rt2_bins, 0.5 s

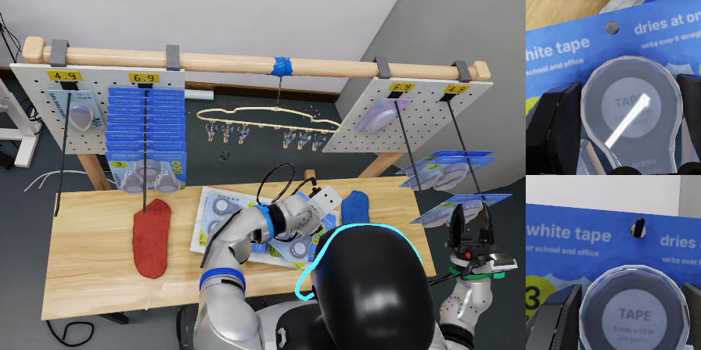R 215 -339 336, 85 9 51, 5 -100 8, 46. L 278 -101 82, 33 -40 -85, -78 -62 -2, 47. Camera -5 194 939, 41 -19 -89, -4 -98 19

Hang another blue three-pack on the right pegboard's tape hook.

0 128 128 128 128 128 128 167 135 142 127 129 128 198 166
